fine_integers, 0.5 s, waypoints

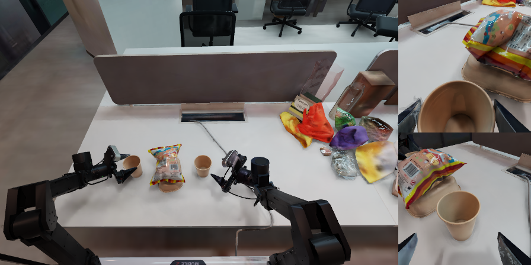R 359 -131 119, 53 78 -34, 82 -57 -2, 87. L 402 253 97, 54 -76 -36, -81 -58 1, 78. Camera -56 -69 853, 64 2 -77, 0 -100 -3
35858,-13057,11931,-19566,-10057,-13650,8667,40178,25347,9700,19908,-10115,13484,7760

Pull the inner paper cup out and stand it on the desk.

35721,-12979,11625,-19568,-10093,-13529,8734,39959,25218,9496,19722,-10058,13478,8780
